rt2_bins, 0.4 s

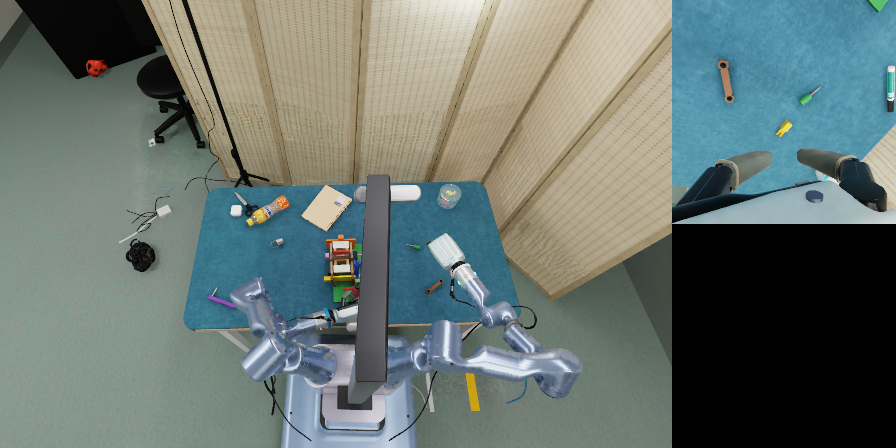R 366 -303 271, 33 -4 -94, 79 55 25, 20, tips -6 74 132, -4 119 139, -12 86 85, -30 86 81, -49 91 78. L 272 -20 120, 93 -22 -28, -23 -97 0, 30, tips -8 68 135, -6 122 142, 5 86 85, 23 87 81, 41 93 78. Camera -154 43 1403, 49 1 -87, -1 -100 -1

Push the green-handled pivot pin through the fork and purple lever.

0 134 130 146 128 137 131 177 128 127 128 128 129 128 128 128 128 128 128 128 128 128 128 133 148 137 118 142 143 162 128 128 128 128 128 128 128 128 128 128 128 128 128 128 128
